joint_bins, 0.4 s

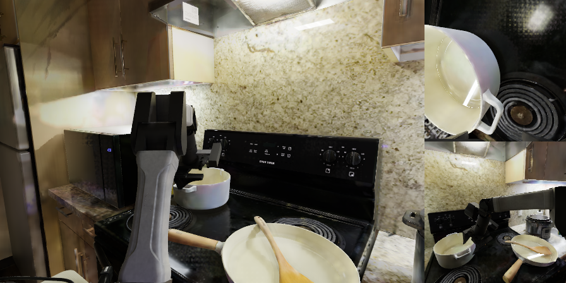R joints 38 123 117 -57 4 98, 397 352 143, 39 22 -89, -78 -43 -45, 74. Camera -139 -260 386, 74 65 -14, 66 -75 -3

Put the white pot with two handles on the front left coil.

127 143 125 147 124 126 253
